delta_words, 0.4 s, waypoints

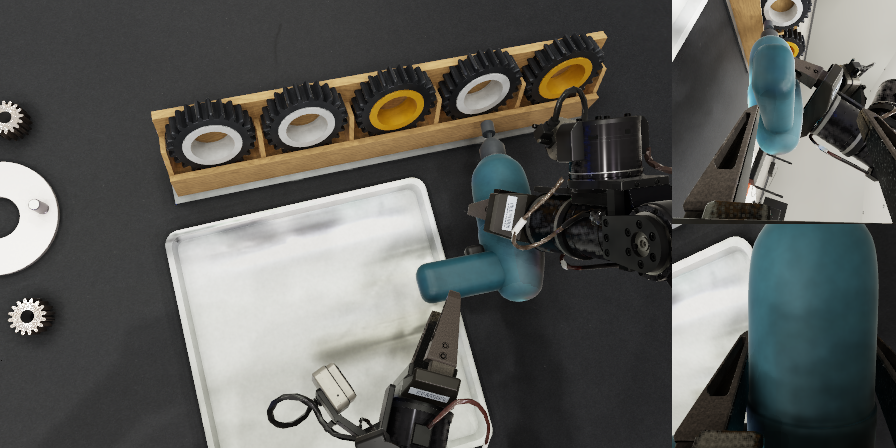R 257 630 116, -19 95 25, 97 22 -10, 66. L 162 562 1, 27 23 93, -6 -97 25, 62. Camera 738, 11 98 16, 99 -11 0

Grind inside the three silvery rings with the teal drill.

R left 1 up 20 away 10 tipaway 3 cw 1 tipleft 1 close 41 L right 5 down 2 away 1 tipaway 0 open 1
